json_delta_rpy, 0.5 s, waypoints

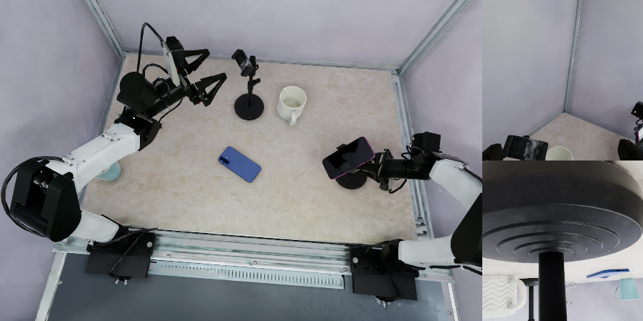R 286 -328 75, 25 69 -68, -93 37 3, 16. L 403 134 369, 55 -81 20, -84 -53 15, 91. Camera -39 38 883, 36 2 -93, 7 -100 1

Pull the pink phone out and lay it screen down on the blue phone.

{"right": {"position": {"x": 59.6, "y": 71.0, "z": 82.9}, "rotation": {"roll": 1.8, "pitch": -3.5, "yaw": 10.7}, "grip": 0.00}, "left": {"position": {"x": -76.7, "y": -80.8, "z": -82.8}, "rotation": {"roll": 18.3, "pitch": 11.6, "yaw": 3.5}, "grip": 1.00}}
